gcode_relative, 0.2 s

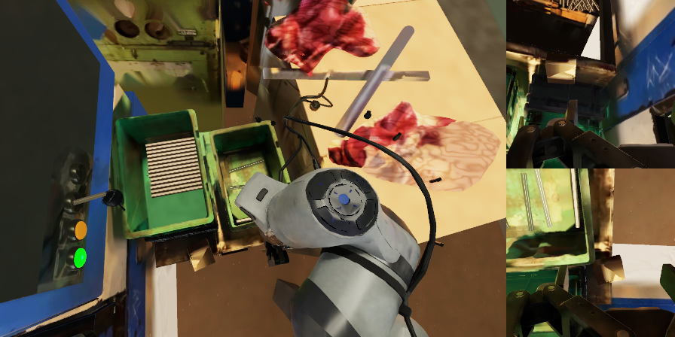R 283 -420 284, 9 4 -100, -43 90 -1, 88. L 356 -117 189, 46 -45 -77, 69 73 -2, 88. Camera 347 -365 857, -1 -30 -95, -96 -28 10

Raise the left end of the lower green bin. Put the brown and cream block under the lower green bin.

T1 G91 G1 X-2.7 Y-6.1 Z-8.3 A-0.4 B0.9 C1.0 S88.1
T2 G91 G1 X0.0 Y-17.6 Z-9.8 A0.1 B0.1 C-1.0 S88.4
